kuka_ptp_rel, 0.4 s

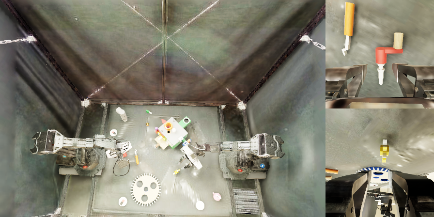R joints -11 -8 50 58 31 87, -35 -116 95, -35 52 -78, -81 -58 -3, 25. L joints 9 -18 55 2 49 73, 48 254 62, 4 -7 -100, -42 90 -8, 40. Camera -223 0 1250, 44 0 -90, 2 -100 1

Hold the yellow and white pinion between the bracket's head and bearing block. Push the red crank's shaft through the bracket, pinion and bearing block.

R: PTP_REL {A1 -0.24, A2 0.22, A3 -0.09, A4 0.19, A5 0.36, A6 -0.42}
R: GRIP(26.0)
L: PTP_REL {A1 -0.15, A2 0.12, A3 -0.06, A4 0.15, A5 0.03, A6 -0.12}
L: GRIP(40.0)
